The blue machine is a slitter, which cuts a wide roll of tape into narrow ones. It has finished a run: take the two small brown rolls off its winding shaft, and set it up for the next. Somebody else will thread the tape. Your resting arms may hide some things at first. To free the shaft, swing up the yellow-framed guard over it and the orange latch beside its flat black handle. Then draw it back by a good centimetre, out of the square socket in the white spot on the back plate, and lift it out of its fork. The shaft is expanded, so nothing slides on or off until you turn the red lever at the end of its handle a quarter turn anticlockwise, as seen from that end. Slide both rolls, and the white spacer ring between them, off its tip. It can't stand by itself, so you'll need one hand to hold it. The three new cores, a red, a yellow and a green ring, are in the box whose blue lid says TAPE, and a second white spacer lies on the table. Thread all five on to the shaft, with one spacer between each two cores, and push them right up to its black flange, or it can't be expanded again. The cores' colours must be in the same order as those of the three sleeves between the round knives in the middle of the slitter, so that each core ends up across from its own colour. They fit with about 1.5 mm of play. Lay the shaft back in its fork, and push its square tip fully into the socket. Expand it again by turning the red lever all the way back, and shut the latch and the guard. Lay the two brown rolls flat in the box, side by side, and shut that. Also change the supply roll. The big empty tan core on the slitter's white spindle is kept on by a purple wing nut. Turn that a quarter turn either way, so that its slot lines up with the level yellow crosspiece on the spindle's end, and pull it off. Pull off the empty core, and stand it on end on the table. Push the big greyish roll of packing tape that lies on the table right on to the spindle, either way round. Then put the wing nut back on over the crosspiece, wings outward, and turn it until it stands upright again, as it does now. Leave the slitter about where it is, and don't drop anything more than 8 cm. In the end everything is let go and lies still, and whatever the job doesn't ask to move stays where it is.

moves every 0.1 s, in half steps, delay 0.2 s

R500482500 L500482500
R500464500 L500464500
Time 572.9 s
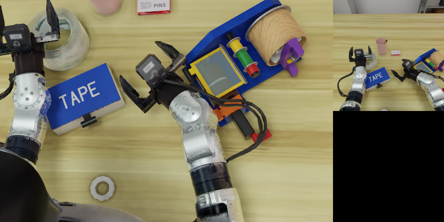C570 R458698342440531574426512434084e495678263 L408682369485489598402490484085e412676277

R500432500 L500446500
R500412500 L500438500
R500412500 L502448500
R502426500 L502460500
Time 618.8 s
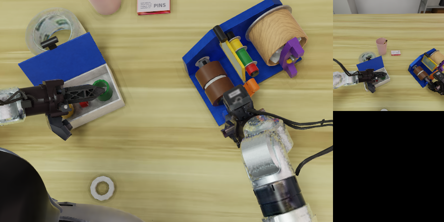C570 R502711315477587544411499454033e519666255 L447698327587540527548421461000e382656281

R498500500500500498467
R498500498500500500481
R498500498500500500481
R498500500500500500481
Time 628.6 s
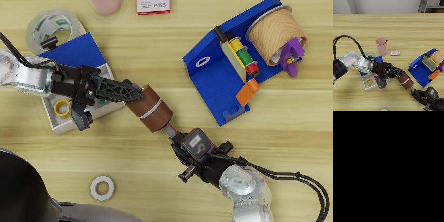C570 R475705305435548559430494429020e510669234 L464691319589545490541414470067e395652295

L506512496
L502508498
L500506498
L500504498
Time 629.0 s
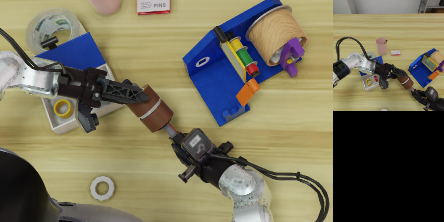C570 R475705305435548559430494429020e510669234 L466691319589545490541414470067e396653296

L500504498
L500504498
L500504498
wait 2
L498502498500500500495
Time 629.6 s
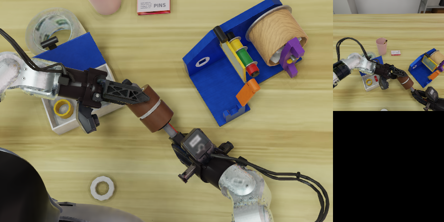C570 R475705305435548559430494429020e510669234 L466692318589545490541414470067e396653295

L500502498500500500495
L500500500500500500490
L498500502502500500490
L498500502502500500490
L498498502500500500490
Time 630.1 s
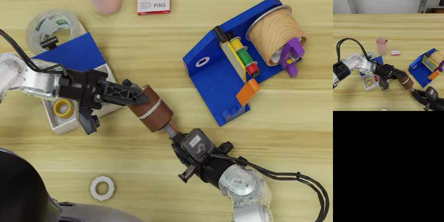C570 R475705305435548559430494429020e510669234 L466692318589545490541414470058e396654295

L498500502500500500490
L498500502500500500490
L498500502500500502495
L500500502500500502495
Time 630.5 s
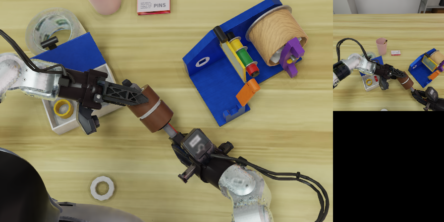C570 R474705305435548559430494429020e510669234 L466692318589545490540413470052e396654295

L500500502500500502495
L500500502500500500505
L500500500
hold
